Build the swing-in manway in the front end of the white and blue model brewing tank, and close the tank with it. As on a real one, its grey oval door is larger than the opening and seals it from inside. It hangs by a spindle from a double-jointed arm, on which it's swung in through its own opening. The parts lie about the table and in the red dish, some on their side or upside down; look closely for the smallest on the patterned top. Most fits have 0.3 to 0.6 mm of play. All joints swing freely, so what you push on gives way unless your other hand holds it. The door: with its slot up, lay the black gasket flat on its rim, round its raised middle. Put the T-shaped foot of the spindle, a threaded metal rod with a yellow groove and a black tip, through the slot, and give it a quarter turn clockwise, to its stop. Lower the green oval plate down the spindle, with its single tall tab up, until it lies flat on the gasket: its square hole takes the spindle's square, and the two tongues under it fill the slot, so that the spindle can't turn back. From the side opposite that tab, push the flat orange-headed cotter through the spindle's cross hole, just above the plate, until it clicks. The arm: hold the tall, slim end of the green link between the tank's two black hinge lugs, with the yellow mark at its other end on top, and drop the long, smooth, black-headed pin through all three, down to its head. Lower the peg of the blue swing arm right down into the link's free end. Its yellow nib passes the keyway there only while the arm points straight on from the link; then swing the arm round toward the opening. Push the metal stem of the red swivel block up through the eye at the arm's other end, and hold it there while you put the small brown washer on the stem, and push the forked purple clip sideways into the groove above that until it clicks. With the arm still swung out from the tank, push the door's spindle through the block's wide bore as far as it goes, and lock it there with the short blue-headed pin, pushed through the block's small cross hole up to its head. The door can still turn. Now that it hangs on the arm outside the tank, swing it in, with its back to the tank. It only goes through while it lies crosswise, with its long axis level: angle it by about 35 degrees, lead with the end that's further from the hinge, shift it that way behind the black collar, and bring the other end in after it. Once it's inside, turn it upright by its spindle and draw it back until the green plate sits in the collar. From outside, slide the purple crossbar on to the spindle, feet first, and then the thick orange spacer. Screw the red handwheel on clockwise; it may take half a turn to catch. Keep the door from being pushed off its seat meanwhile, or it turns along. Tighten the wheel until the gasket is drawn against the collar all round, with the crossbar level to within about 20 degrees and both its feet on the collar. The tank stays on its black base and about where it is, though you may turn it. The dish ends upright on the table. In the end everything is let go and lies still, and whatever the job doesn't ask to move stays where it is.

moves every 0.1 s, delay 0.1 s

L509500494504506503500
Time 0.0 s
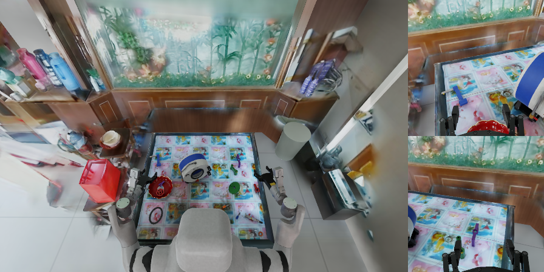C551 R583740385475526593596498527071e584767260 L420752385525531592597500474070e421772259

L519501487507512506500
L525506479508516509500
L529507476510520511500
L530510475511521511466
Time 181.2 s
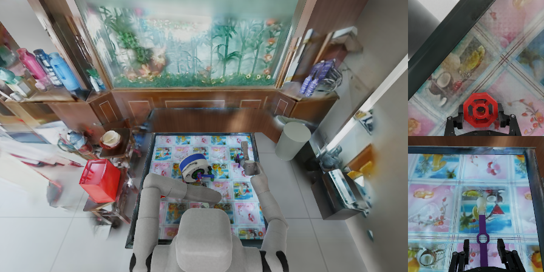C551 R566790435497570571600500504044e590746312 L497807329483597484431500572052e443700339

L499503499
hold
hold
hold
L499501500500500500517
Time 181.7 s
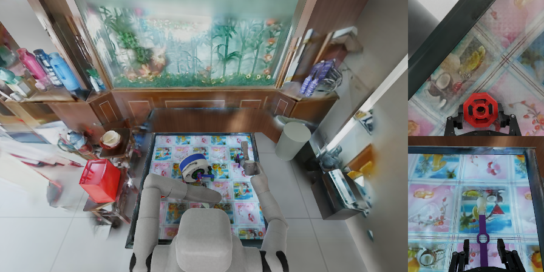C551 R566790435497570571600500504044e590746312 L497808329483597484431500572052e443701339

L499500500500500500517
L500500500500500500514
hold
hold
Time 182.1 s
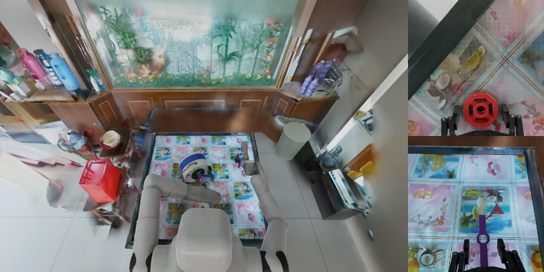C551 R566790435497570571600500504044e590746312 L497808329483597484431500572067e443701339

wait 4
R500508504500500500493
R500515507500500500493
R498517506499500500495
R497511504
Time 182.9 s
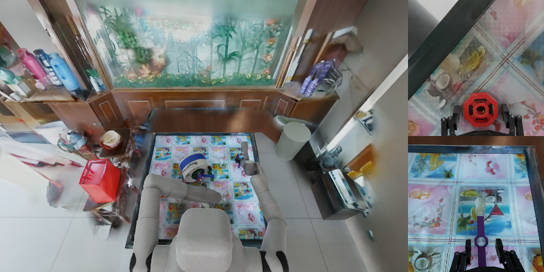C551 R567793436497570571600500504039e589745313 L497808329483597484431500572067e443701339

R497508504
R497508504
R497508503
R497507502
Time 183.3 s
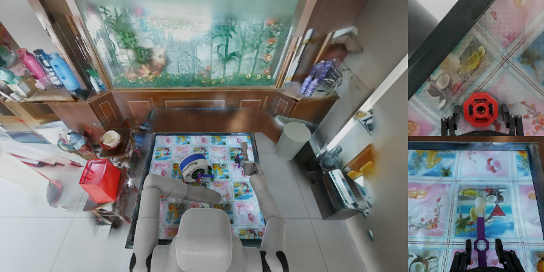C551 R567797438497571571600500504038e587745315 L497808329483597484431500572067e443701339

R498507502
R497506502
R497505503500499500492
R496504503500499500492
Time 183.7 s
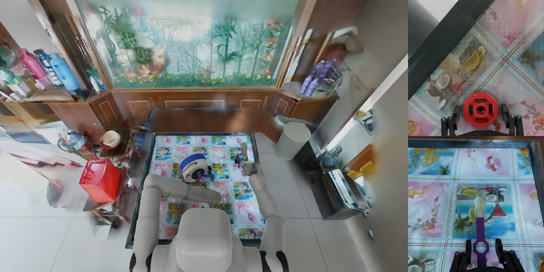C551 R567799439497571571600500504037e586745315 L497808329483597484431500572067e443701339

R497502501500500500492
R497501500
R497500500
R497501500
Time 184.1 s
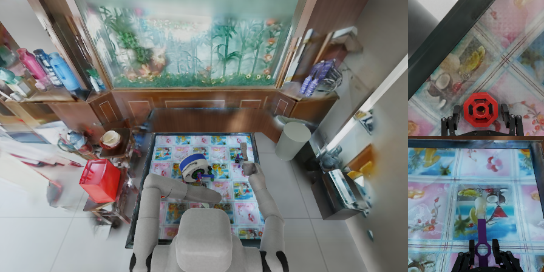C551 R567800440497570571600500504028e586744316 L497808329483597484431500572067e443701339

R498501500
R498501500
R497500500500500500473
R497500499500499500473
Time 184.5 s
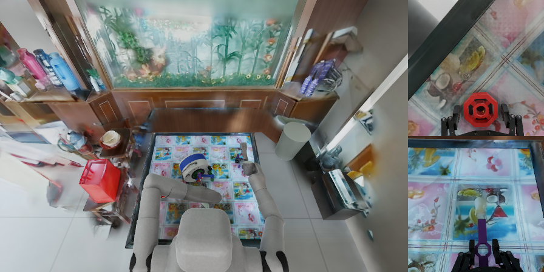C551 R567800440497570571600500504026e586744316 L497808329483597484431500572067e443701339

R497500499500499500477
R498501499499500500477
R500501499499500500477
hold
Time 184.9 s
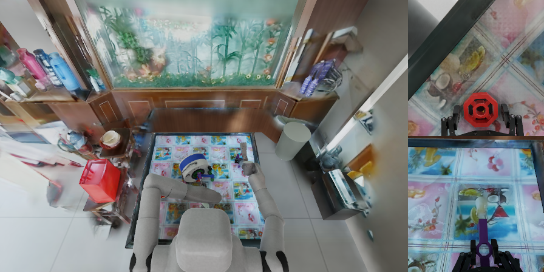C551 R566800440497571571600500505024e586744316 L497808329483597484431500572067e443701339

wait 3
R499487500
R499474500
R496475495506495497490
R492485486511491494490
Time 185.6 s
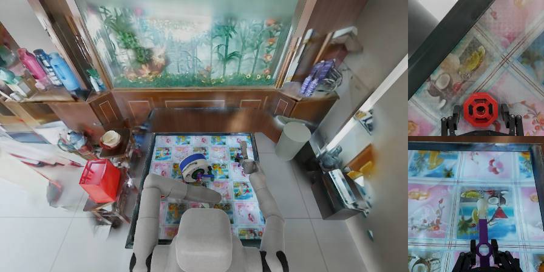C551 R565794440496570571600499506024e588744315 L497808329483597484431500572067e443701339

R489499472513486490490
R486503466514483488490
R486503463515482488490
R486503463515482488490
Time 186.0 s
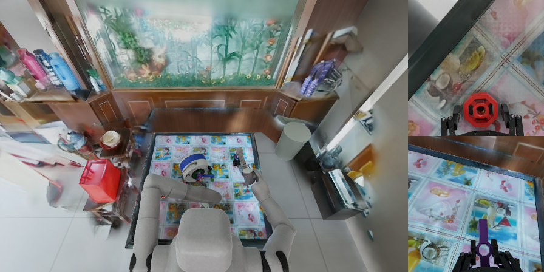C551 R559788431489554583595482524024e598746304 L497808329483597484431500572067e443701339

R486504463515482488490
R485503464515482488490
R486503463515482488490
R486502464515482488490e517495476
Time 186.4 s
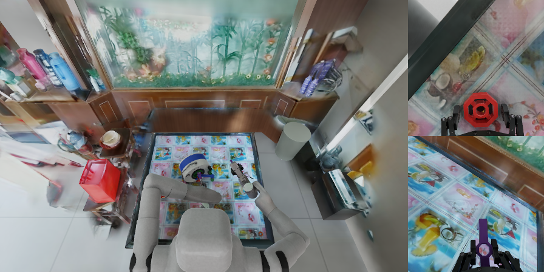C551 R552787418474536590581457540024e609744293 L497808329483597484431500572067e443701339

R487502463515482488490e514495478 L501492501
R487502463515483489490 L502484502
R488502463516483488490 L502475510502497500500
R487501463516483488490 L502470516503493500500
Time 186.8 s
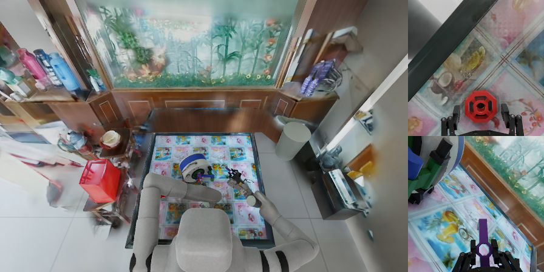C551 R545785404456521587559433546024e614741285 L497804330483597483430500571067e443698339

R488501462516484488490 L500459527505487500460
R489500461516484488490 L498451535506482500460
R489500460516483488490 L497446542508479500466
R490500461517484488490 L497445543508479501484
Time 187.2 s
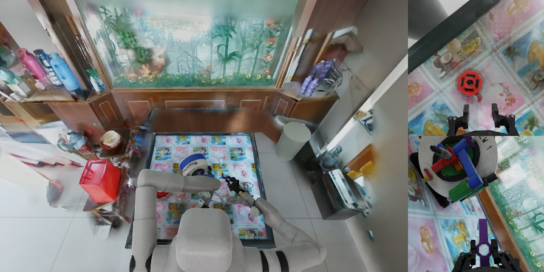C551 R538784389438510578533414538024e618737281 L497788339485598484416496555032e440685336

R490500462517484488490 L496446544508478500494e502455483
R488499461516484488490 L496448546509477500500e505457481
R487497463516483489490 L493456549509476501500
R485496465516483489490e504495496 L494464549508475499500
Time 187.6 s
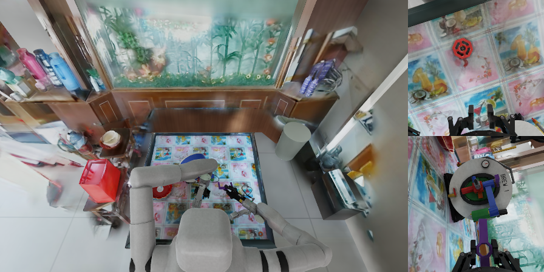C551 R532783373422506562508402519024e621734279 L496767356490599489403492524022e439671331

R482496472515483489490e501498499 L494479547507476498500
R479495476514483490490 L494489545506477497500e507497499
R470496490510486492490 L495497539504479497500e507502502
R460496502506489495490 L494499537505481498500
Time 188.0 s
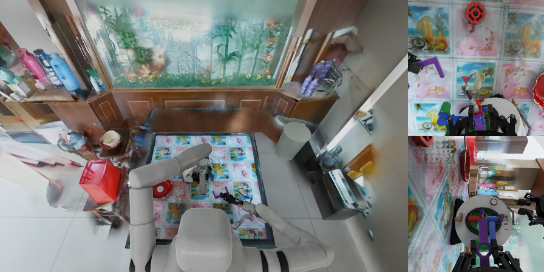C551 R524783362410510542488401499024e621733280 L495759374496600495401496489022e441668329

R458497508504493498490 L496502530503483498500
R461499511503496499490 L497503525502485498500
R468501510502497500490 L498503521502488498500
R473500509 L497502517502491498500
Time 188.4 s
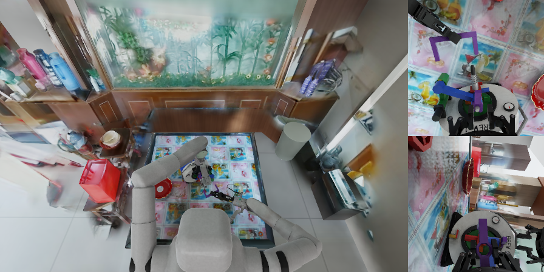C551 R510783365407513535484402493024e616739287 L493759386500600499406500465022e442671331

R481500506 L498501512502494499500
R486500503500499500490 L499501508501495499500
R493500502 L501501504
R496499500
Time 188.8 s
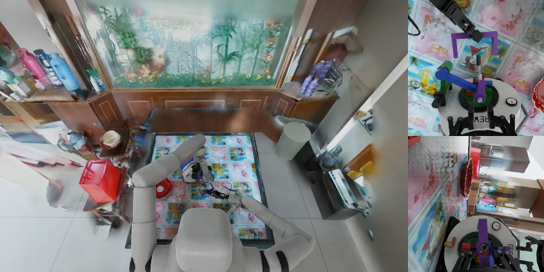C551 R504783368407513534484402492024e612742291 L493759390502600502410503457022e443672332

R498500499
R498500499
R498500499
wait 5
L499507500500501500500
L499512501499502500500
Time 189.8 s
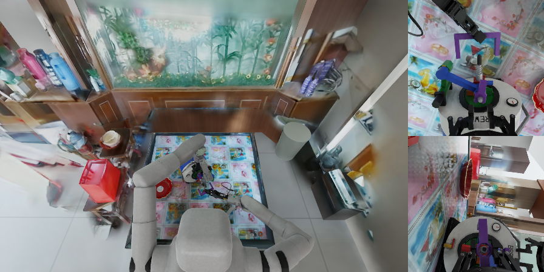C551 R503783368407513533484402492024e611742291 L493760391502600502410503457022e443673332

L499514500
L500509501
L500507500500501500500
L499506501
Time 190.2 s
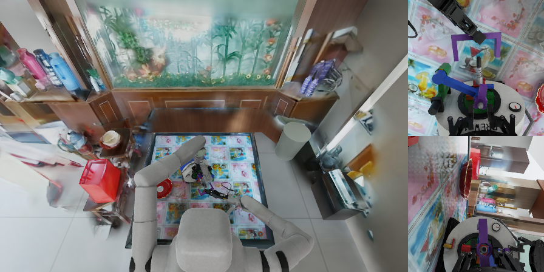C551 R503783368407513533484402492024e611742291 L493764391502600501409502458022e443676333

L499508500500502500500e496509503
L500508500e496510504
L502505499
L501504500499500500494
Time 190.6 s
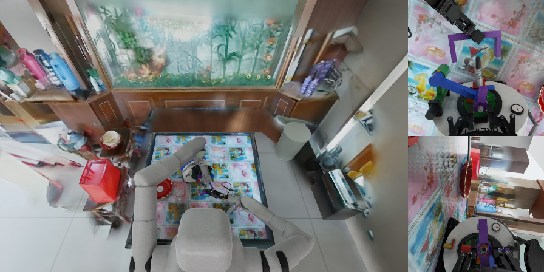C551 R503783368407513533484402492024e611742291 L493767391502600501408502460022e442678334

L500504500500500500494
L501503499500500500493
hold
hold
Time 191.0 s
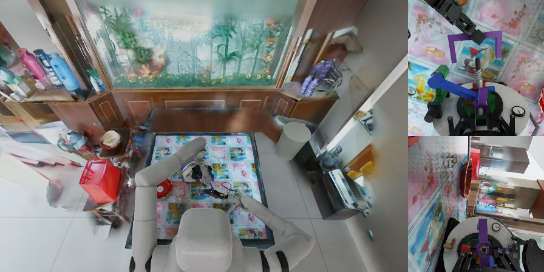C551 R503783368407513533484402492024e611742291 L493768391502600500408502460015e443679335

hold
hold
hold
L500501500500501500487
L500501500500501500487
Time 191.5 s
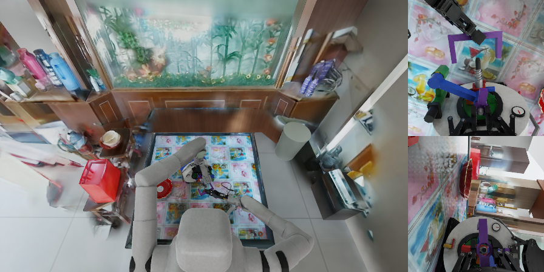C551 R503783368407513533484402492024e611742291 L493768391502600500408502460012e443679335

L500500500500500500492
L500500500500500500492
L500500500500500500492
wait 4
L501500499500499500492
L501501498500497500492
L501500498
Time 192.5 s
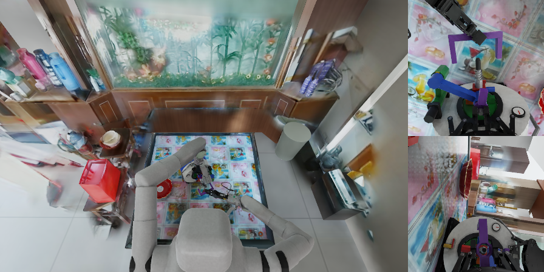C551 R503783368407513533484402492024e611743291 L493768391502600500409502459009e443679335

hold
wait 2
R499499502
R497499505
R498499505
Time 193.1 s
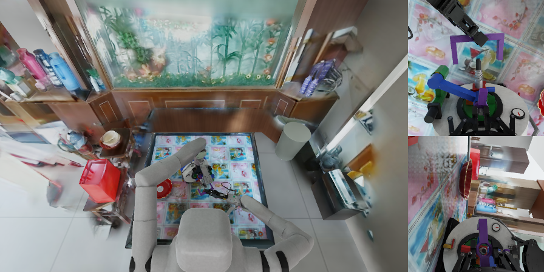C551 R502783368406512533484402492024e611743291 L493768391502600500409502458009e443678334

R498499505
R498500506499501499490
R498499505
R498498505
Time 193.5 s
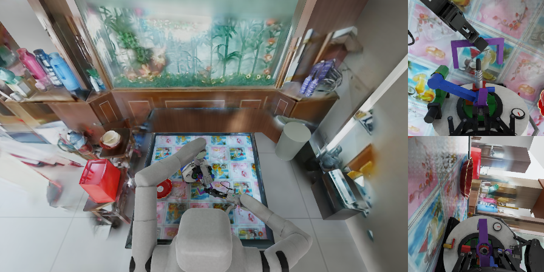C551 R502784370407513533483402493024e610743293 L493768391502600500409502458009e443678334

R497498507
R498498506
R498498506499500500490
R498499506
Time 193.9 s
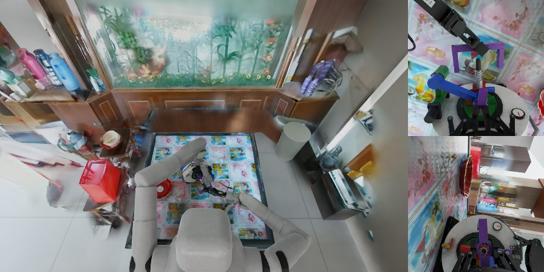C551 R501783372407514533483402493024e609744294 L493768391502600500409502458009e443678334

R498498506
R498499506
R498499507
R497499507
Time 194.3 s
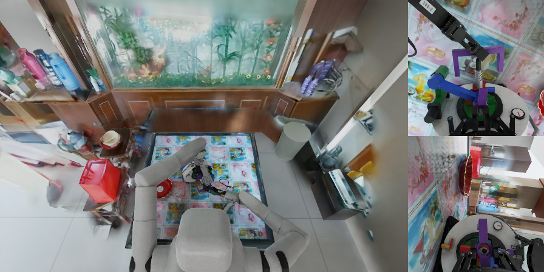C551 R500783374407514533483402494024e608744295 L493768391502600500409502458009e443678334

R497499507
R497499508
R497499508
R497499507
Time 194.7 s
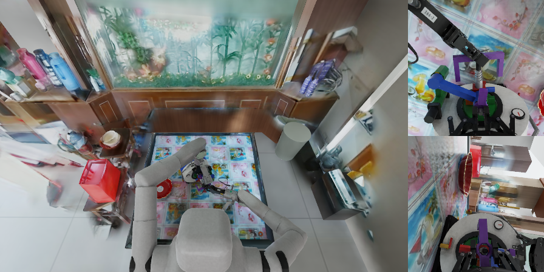C551 R499783376407514533483402494024e606745297 L493768391502600500409502458009e443678334

R498499507
R498500508
R497499508
R497499507
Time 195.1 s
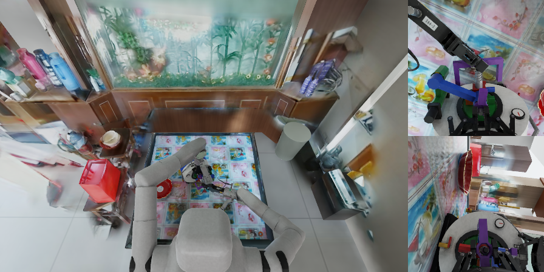C551 R498783379407514533483402494024e604745299 L493768391502600500409502458009e443678334

R497499507
R498500505
R498500503
R500500503
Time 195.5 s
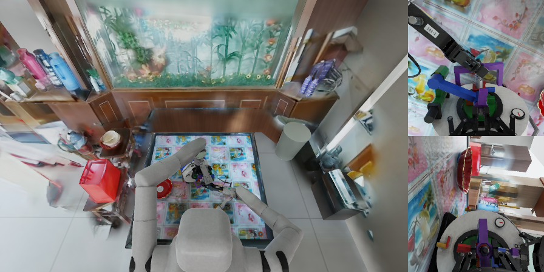C551 R496783380407514533484402494024e603746300 L493768391502600500409502458009e443678334

R501500504
R500500503
R499499502
R498499504
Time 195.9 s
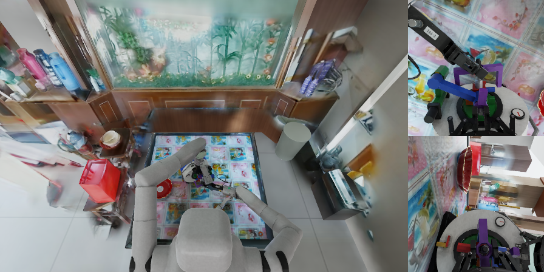C551 R496783381407514533483402494024e602746301 L493768391502600500409502458009e443678334

R497500506
R497500507
R497500507
R498500506
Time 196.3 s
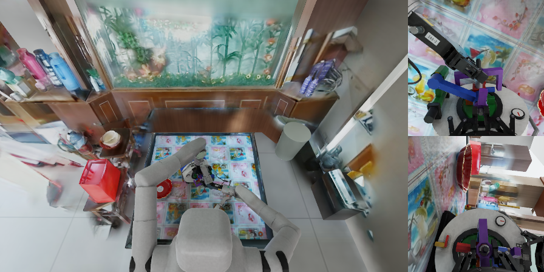C551 R495783383407514533483402494024e601746302 L493768391502600500409502458010e443678334

R499500503
hold
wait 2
R500500500500501500517
R501500500500501500517
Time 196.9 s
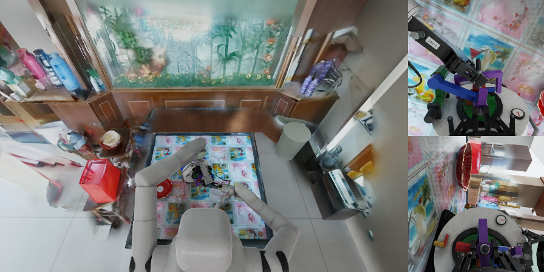C551 R495783384407514534483402494025e600746303 L493768391502600500409502458009e443678334

R501501500499500500514
R502502500
R510500498
R517498495
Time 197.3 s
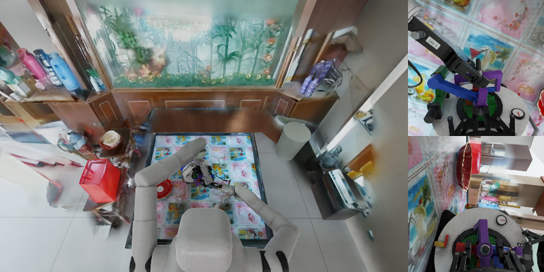C551 R495783384407514533483402494039e601746302 L493768391502600500409502458010e443678334

R523498494
R523499493
R526500490499499496500
R528502486498497492500
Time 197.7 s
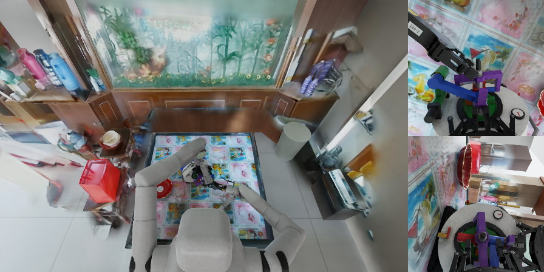C551 R503782381407515533483402495039e606742299 L493768391502600500409502458010e443678334

R537505478497494483500
R544507471496492476500
R547505469497491475500
R547505468497490475500
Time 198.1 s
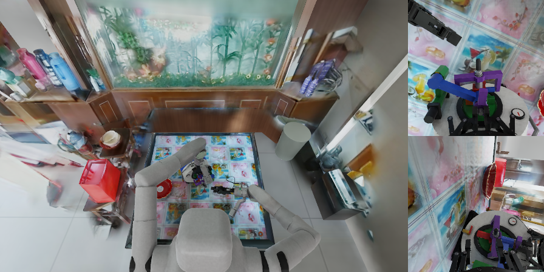C551 R517785370411540521458409498039e616732294 L493768391502600500409502458010e443678334

R547505468496490474500
R546504469496491474500
R547504468496491475500
R548504466496490475500
